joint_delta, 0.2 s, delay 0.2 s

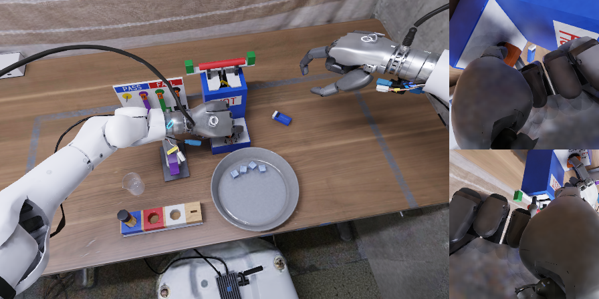R joints -55 -72 -4 -92 -7 35 18, 553 -265 260, 11 60 -80, -94 -19 -27, 35, tips -14 -145 236, -10 -185 235, 4 -143 136, 26 -145 127, 36 -153 115. L joints -5 22 84 -55 90 -28 44, 582 -87 61, 48 -31 -82, 3 -93 36, 14, tips -44 159 221, -44 180 222, -16 144 127, 5 147 123, 21 152 116. Camera 171 6 763, 45 -9 -89, -20 -98 0

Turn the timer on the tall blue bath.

R500500500500500500500502t500500500i500500500 L501504499495497503493514t497495502i499504501m500500500r500500500
